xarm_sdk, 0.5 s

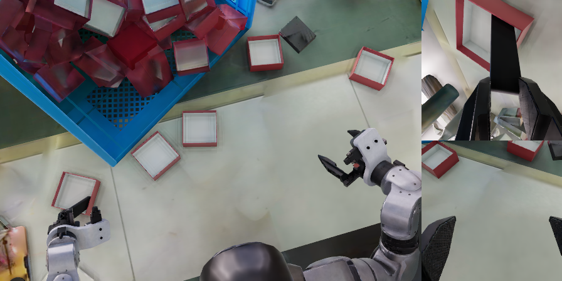R 235 -276 182, 74 32 -59, 39 -92 -1, 82. L 254 324 84, 56 15 -81, -82 20 -53, 21. Camera 105 34 964, 26 -7 -96, -26 -96 0
right.set_servo_cartesian([234.6, -275.7, 182.1, -178.6, -54.2, 21.6])
right.set_gripper_position(850)
left.set_servo_cartesian([253.5, 324.4, 84.2, -146.7, 13.7, -94.9])
left.set_gripper_position(219)

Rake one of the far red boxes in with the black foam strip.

right.set_servo_cartesian([235.1, -251.5, 173.3, -186.0, -56.5, 36.5])
right.set_gripper_position(514)
left.set_servo_cartesian([217.9, 255.6, 86.0, -141.6, 4.9, -104.0])
left.set_gripper_position(0)
